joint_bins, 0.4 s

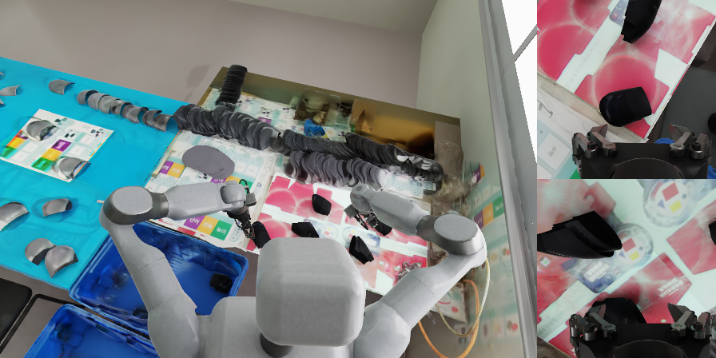R joints 51 40 -113 91 -2 -12 -58, 538 -403 122, 20 -31 -93, 84 54 0, 89. L joints -52 -58 104 -100 -78 41 23, 454 92 164, 6 -24 -97, -97 -26 1, 88. Camera -88 24 1332, 56 0 -83, 2 -100 1

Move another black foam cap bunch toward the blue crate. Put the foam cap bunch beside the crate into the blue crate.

130 124 120 129 115 123 132 255 124 104 145 138 78 123 100 255
